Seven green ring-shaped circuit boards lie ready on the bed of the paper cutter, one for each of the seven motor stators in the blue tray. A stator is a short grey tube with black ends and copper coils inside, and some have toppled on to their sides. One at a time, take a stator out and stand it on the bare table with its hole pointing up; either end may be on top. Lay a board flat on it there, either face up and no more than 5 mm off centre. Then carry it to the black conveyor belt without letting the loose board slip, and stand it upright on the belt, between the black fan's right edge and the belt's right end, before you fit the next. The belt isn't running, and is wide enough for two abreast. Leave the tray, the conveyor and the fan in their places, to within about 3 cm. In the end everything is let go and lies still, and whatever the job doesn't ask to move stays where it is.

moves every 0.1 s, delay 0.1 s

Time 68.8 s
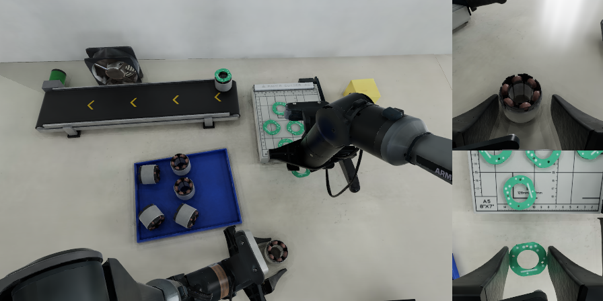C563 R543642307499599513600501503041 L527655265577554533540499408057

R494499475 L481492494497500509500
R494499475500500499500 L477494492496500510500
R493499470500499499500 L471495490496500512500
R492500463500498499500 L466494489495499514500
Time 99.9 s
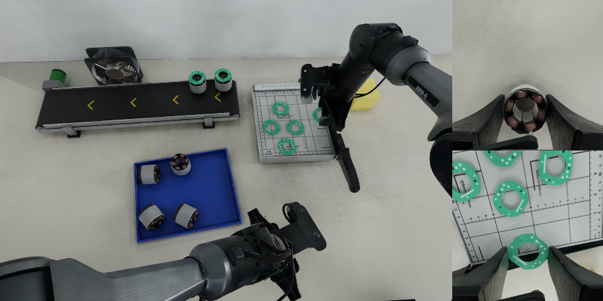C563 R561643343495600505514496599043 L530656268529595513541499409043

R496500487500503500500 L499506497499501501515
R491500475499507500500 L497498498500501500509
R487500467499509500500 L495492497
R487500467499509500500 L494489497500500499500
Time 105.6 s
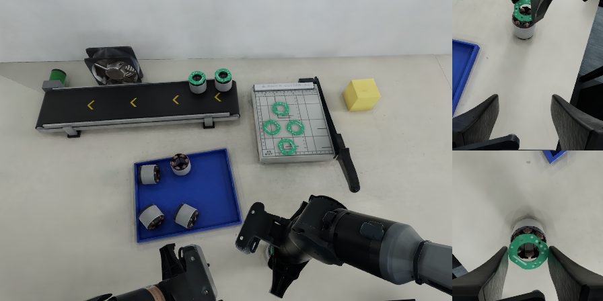C563 R530648266499600500545501589043 L497645252552582522540500408057

R498503502
R499503501
R499502501
R499502501
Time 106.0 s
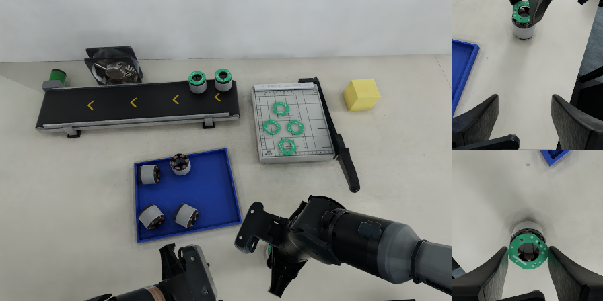C563 R530649266498600500545501589043 L497645252552582522540500408057

R499502501
hold
R499501500500500501514
R500501500500500501511
R500500500500500500506
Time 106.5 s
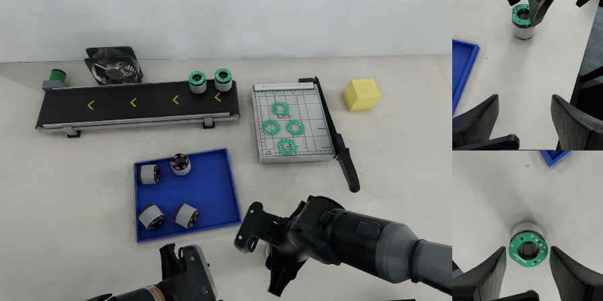C563 R530649267498600501545500589053 L497645252552582522540500408057

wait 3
R500492500
R500485500
R503478513500506501500
R506474526501512501500
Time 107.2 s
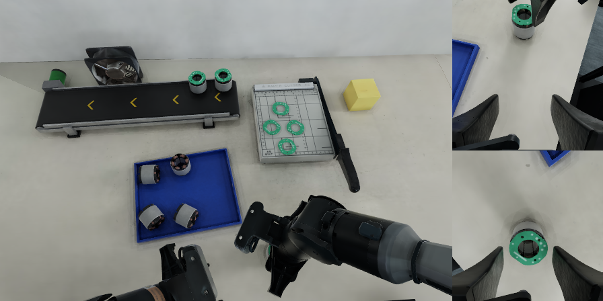C563 R530647267498600500545501589053 L497645252552582522540500408057

R505480523501511501500
R506487527501513501500 L506500502
R509493533501515501500 L513501505499499500500
R509495534501515500500 L515501506
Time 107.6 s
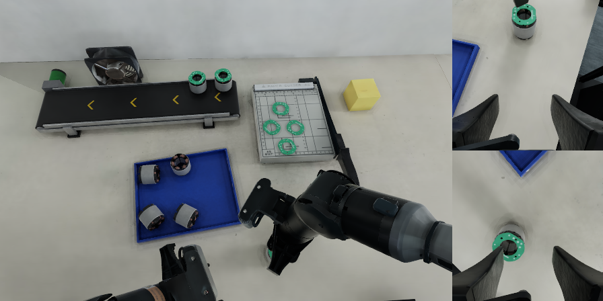C563 R531643275497600502555500583053 L497645252552582522540500408057

R509497534500515500500 L526501510
R510498536500515500500 L535502513
R512498539500516500500 L542502516
R508498527500512500500 L530502511
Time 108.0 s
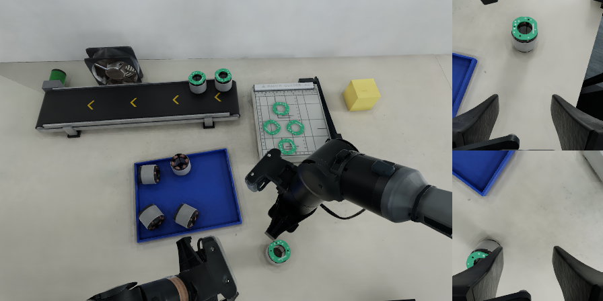C563 R534642287497600503569499573053 L505645256552582522541499409057

R508498528500511500500 L528503511
R510498533499512500500 L531505512
R512497540500514501500 L538505514
R509497529500511501500 L528504510
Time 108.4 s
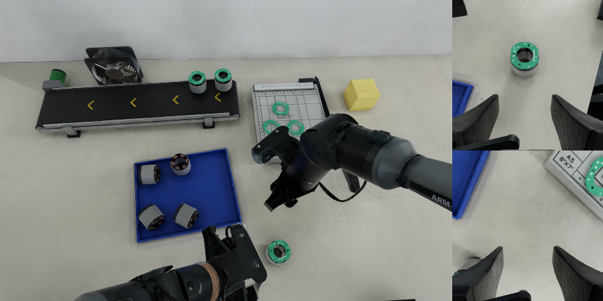C563 R536643298498600504577499563053 L516646261553582523541499409057

R509497529500511500500 L519504506
R509498533499511500500 L514504504
R512498540500513501500 L514504505
R509497528500510501500 L511503503
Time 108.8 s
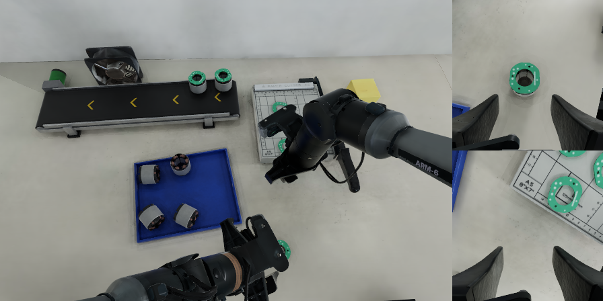C563 R539643311498600504585499552053 L523647264553582523541499409057

R509497528500509501500 L506503501
R509497532499510501500 L502503500
R511497539500511501500 L501503500
R509497529500509501500 L501503499
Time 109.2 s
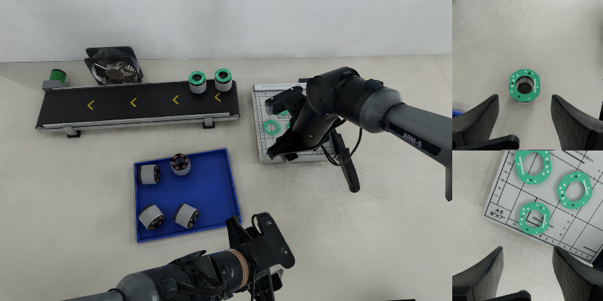C563 R542643321499600505589499545053 L524647265553582523541499409057

R508497525500508501500 L502502499
R507497523499507501500 L501502499
R507497524499507501500
R507496520499506501500
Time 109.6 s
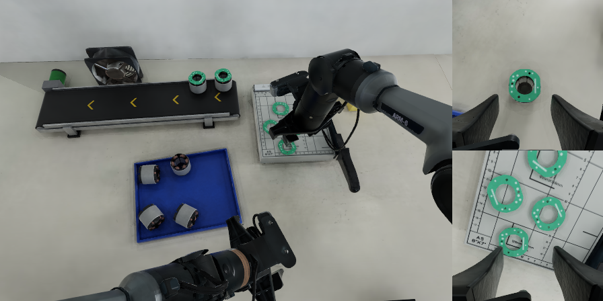C563 R544644330499600505592499538053 L525648265552582522541499409057

R505496516500505501500
R504496513500505501500
R503496511500504501500
R503496510500504501500
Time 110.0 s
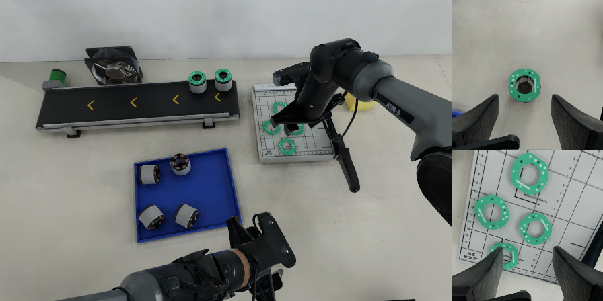C563 R545644336499600506594499534053 L525648265552583522541499409057

R503496509500503501500
R503496509500503501500
R503496509499503501500
R502496506499503501500
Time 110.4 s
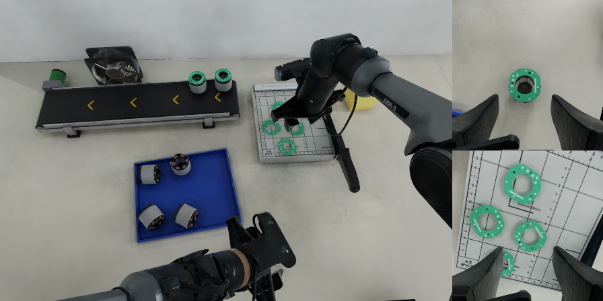C563 R546644339499600506595499532053 L525648265552583522541499409057

R502496502
R501496500
R501496500
R501496500
R501496500
R500496501
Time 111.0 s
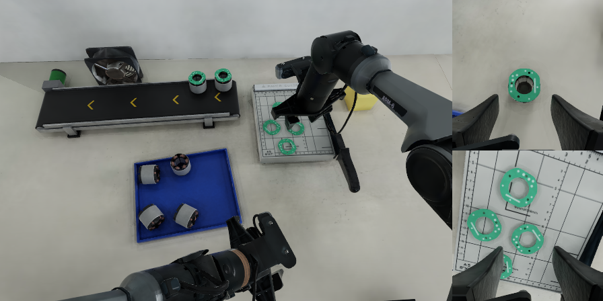C563 R546644339499600505595500530053 L525648264552583522541499409057

R500497501
R500498501
hold
hold
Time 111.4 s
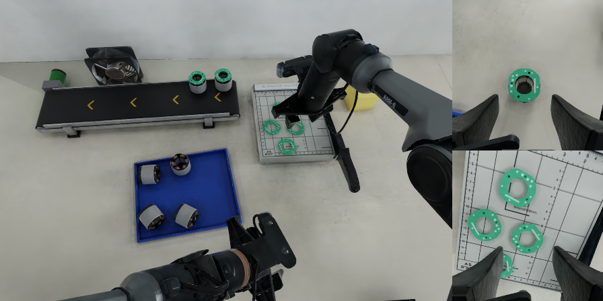C563 R547644340498600505595500530053 L525648264552583522541499409057

L504504502
L507509503
L513517506
L518522508
L517519508
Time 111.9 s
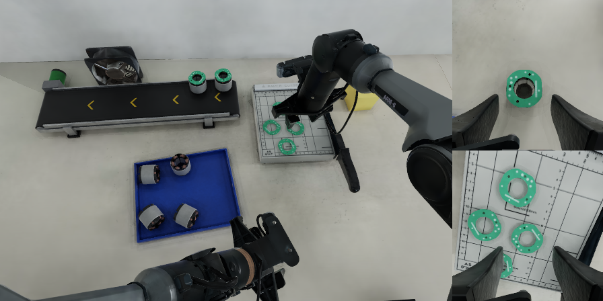C563 R547644340498600505595500530053 L527653266550584521541499409057

L513513506
L508506504
L505501503
L503498502
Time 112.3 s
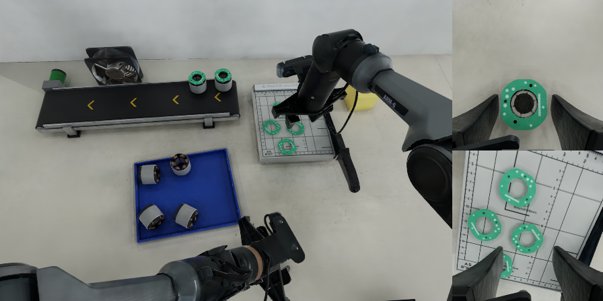C563 R547644340498600505595500530053 L530658267550584521541499409057

L503498502
L502498502
L502498502
L501499501
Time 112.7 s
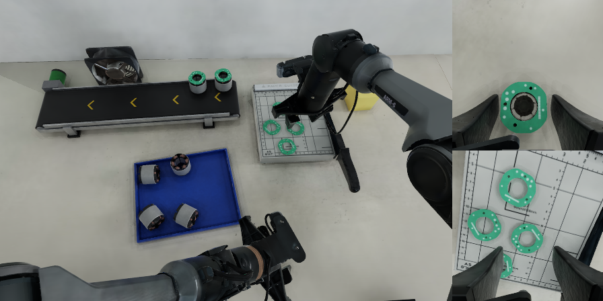C563 R547644340498600505595500530053 L531657267551583522541499409057

hold
L500500501501500500479
L500500501501500500479
L500500500501500500490
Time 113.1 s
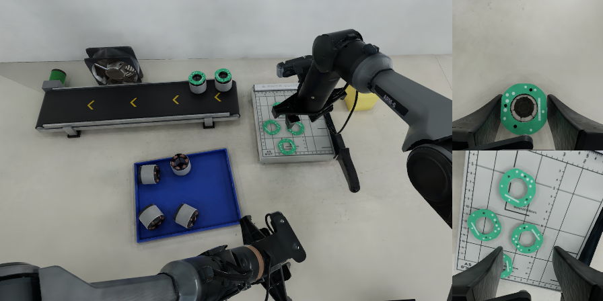C563 R547644340498600505595500530053 L531657267552583522541499409045

L499500500500500500494
L499500500500500500494
L500500500500500500494
L499494500499500500504
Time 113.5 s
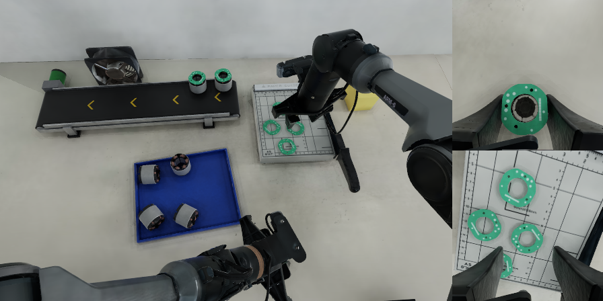C563 R547644340498600505595500530053 L531657267552583522541499409043

L499488500
L499474500
L500459500
L503458501
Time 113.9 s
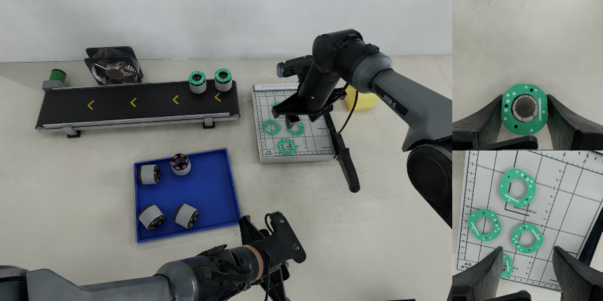C563 R547644340498600505595500530053 L529653267550584521541499409043

L504463502
L503476502
L502485501
L502489501
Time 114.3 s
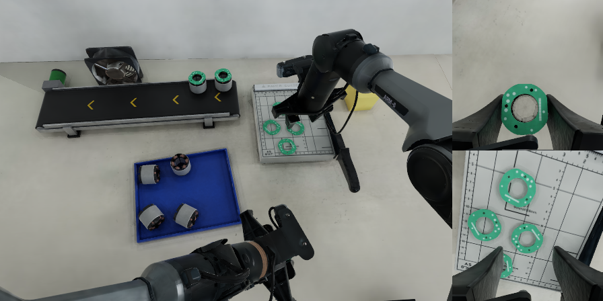C563 R547643340498600505595500530053 L530646267550584521540499409043

L503490502
L503489502
L503489502
L503491502
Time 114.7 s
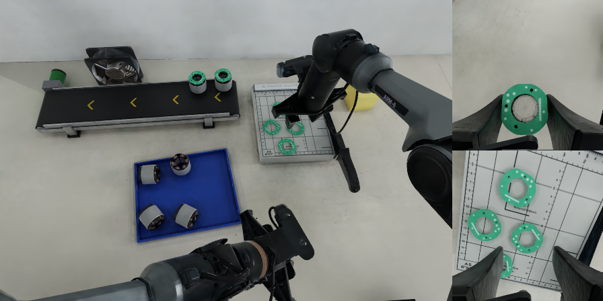C563 R547643340498600505595500530053 L530645267550584521540499409043

L502495501
L501498500
hold
hold
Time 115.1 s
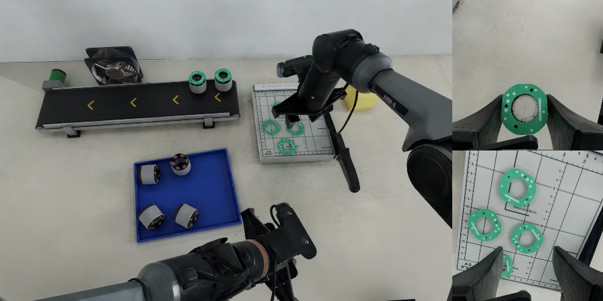C563 R547643340498600505595500530053 L531644267552583521540499408043

L496499507501498500500
L492499514501496500500
L485498525500493501500
L479499533500491501500
L477500535500490501500
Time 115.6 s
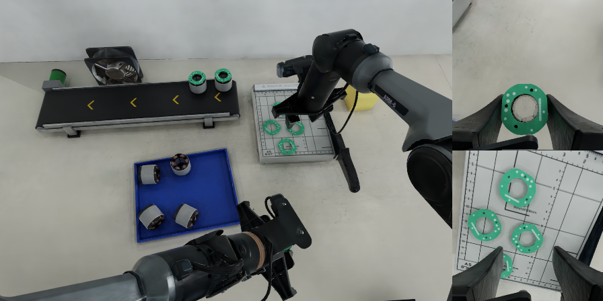C563 R547643340498600505595500530053 L527642274550583525546499411043

L476500535500490501500
L474501535500490501500
L473501536500490502500
L480502525500493502500
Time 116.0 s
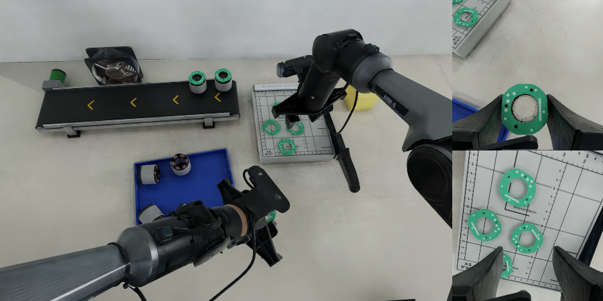C563 R547643340498600505595500530053 L520641286547583532556500417043

L481501524500492502500
L480499529500492501500
L478498535500490500500
L482499528500493500500
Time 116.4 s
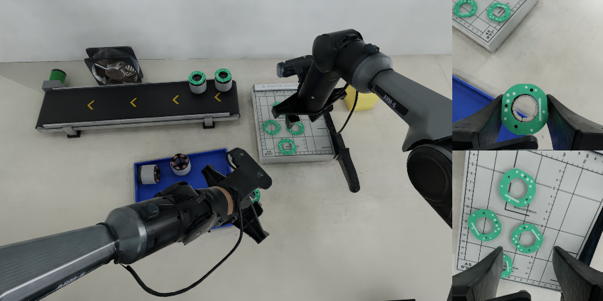C563 R547643340498600505595500530053 L513641295542583536564500423043

L483500527500493501500
L481501530500492501500
L478501535499491501500
L482504527499493501500
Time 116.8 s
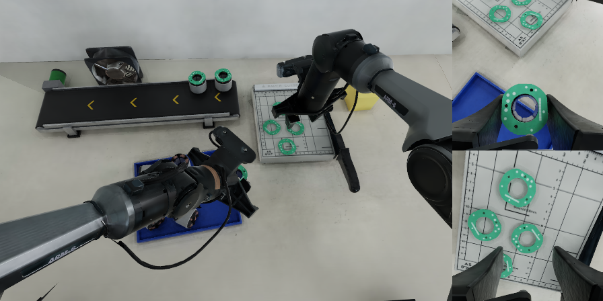C563 R547643340498600505595500530053 L508639303540582540570501428043

L482505526499493502500
L480505529499492502500
L477504534499491502500
L481504527499493501500
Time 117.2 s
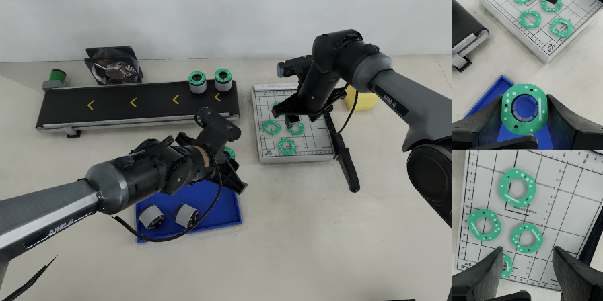C563 R547643340498600505595500530053 L501638315535583544577501436043

L481504527499493501500
L480504529499493501500
L478504534498493501500
L482505526498494501500
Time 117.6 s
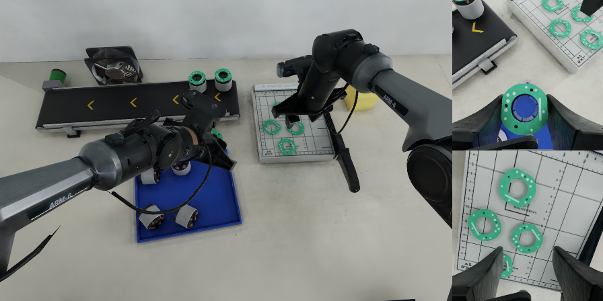C563 R547643340498600505595500530053 L495638323532583546581501442043

L482505526498495501500
L480505529498494501500
L478504534499493501500
L482504525499495501500
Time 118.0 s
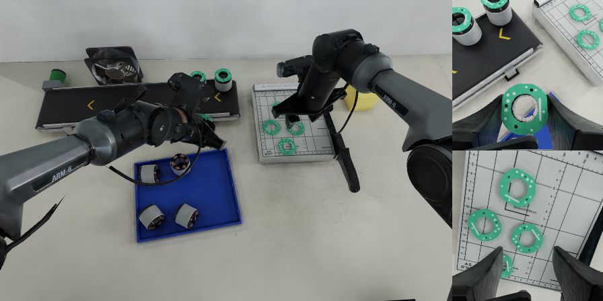C563 R547643340498600505595500530053 L488637335528583548586501449043

L482504526499495500500
L480504529499495501500
L478504534498494500500
L482504525498495500500
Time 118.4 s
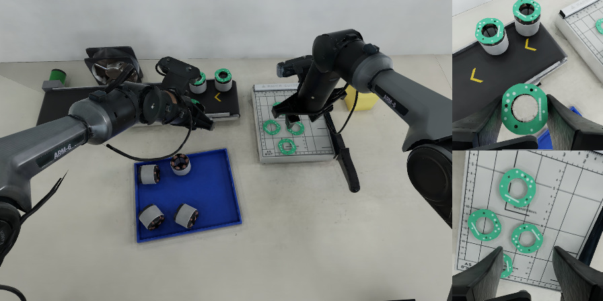C563 R547643340498600505595500530053 L483637343526583550588501453043

L481504525498496500500
L480505528499496500500
L479504534499496500500
L483504525499497500500
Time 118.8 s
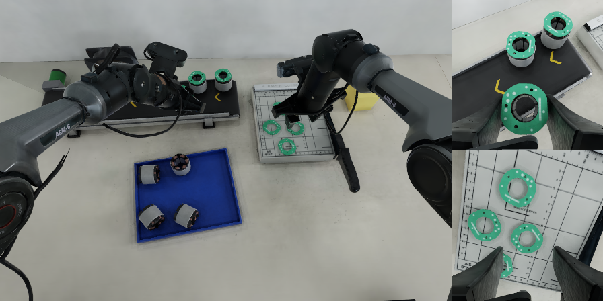C563 R547643340498600505595500530053 L476636353524583551591500458043

L483506525498497500500
L483508529498497500500
L485509527
L488515524
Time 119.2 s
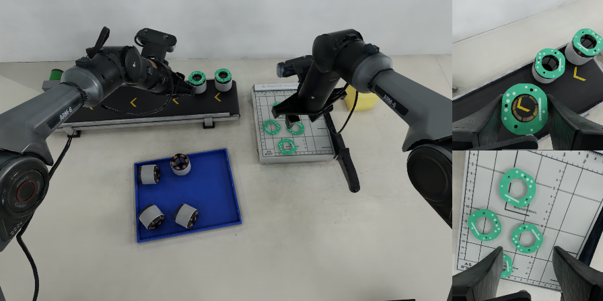C563 R547643340498600505595500530053 L470637364522583552592500462043

L492520522499498500500
L497521515
L500520508
L500517503
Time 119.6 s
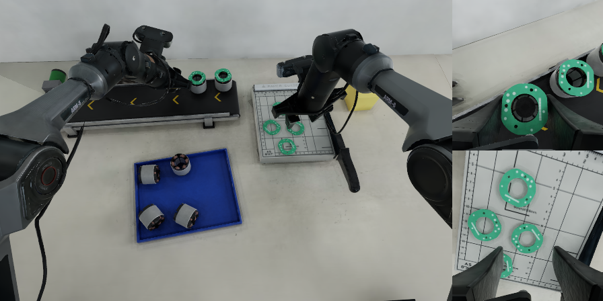C563 R547643340498600505595500530053 L468642369521583551593500463043

L500513503
L500510503
L500508503
L500506502
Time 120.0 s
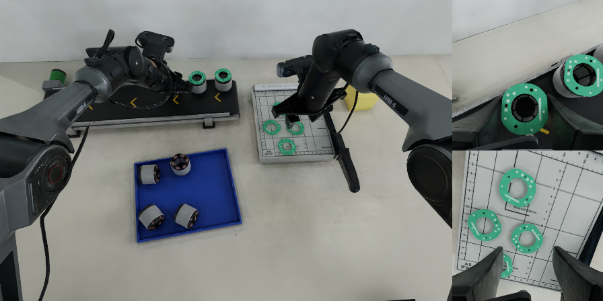C563 R547643340498600505595500530053 L468645369521584551593499463043

L500506501
L499505501
L499506501
L500506500
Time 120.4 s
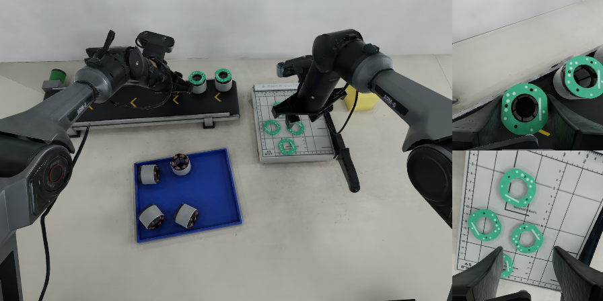C563 R547643340498600505595500530053 L468645370521583551593499463043

L499506500
L499505500500500500514
L499504500499500500512
L499504499499500500507
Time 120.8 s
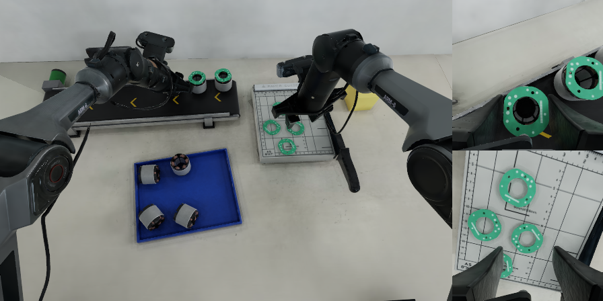C563 R547643340498600505595500530053 L468645370521583552593499463054

L499504498
L499504498
L499504498
L497501492
L495497486
L490489477
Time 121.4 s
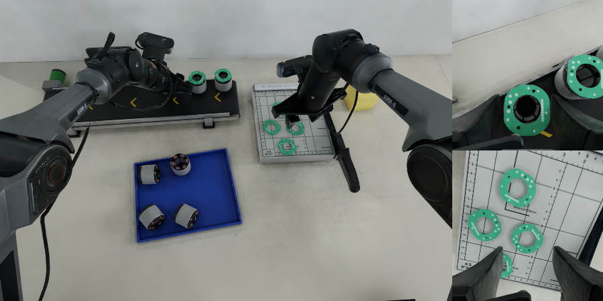C563 R547643340498600505595500530053 L468646369521583551593499463055

L488477473
L489471469502503501500
L492470466501505503500
L495476470500506503500
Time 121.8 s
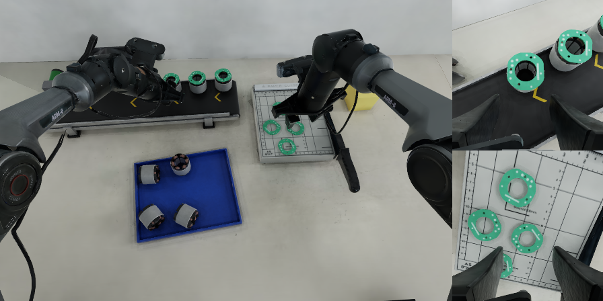C563 R547643340498600505595500530053 L464641359521584550592499462055

L501487469498510506500
L505497465496515510500
L509503460494519512500
L511505458494521514500
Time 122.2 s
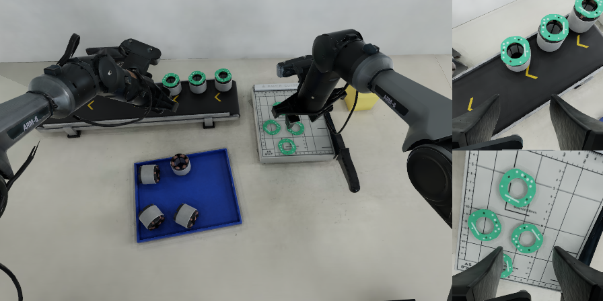C563 R546643340498600505595500530053 L464637348521587544586505450055

L512505459494522514500
L511505459494522513500
L511504460494522513500
L510504460494522513500
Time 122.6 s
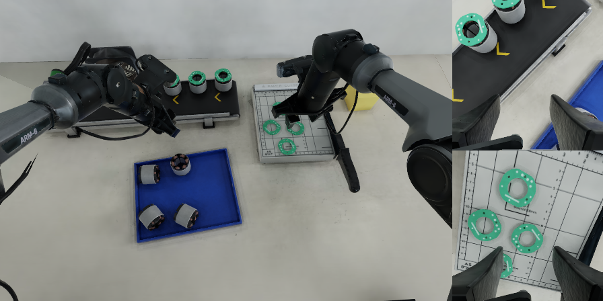C563 R546643340498600505595500530053 L467638336518592534571511431055

L510504461495522512500
L509504461495522512500
L509504461495522512505
L508504461494523512505
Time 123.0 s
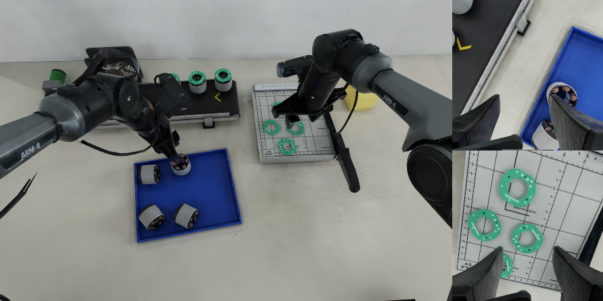C563 R546643340498600505595500530053 L471639326514596526554514417056

L508504462494523512500
L507504463495523512500
L507504463495523511500
L506504463495523511500
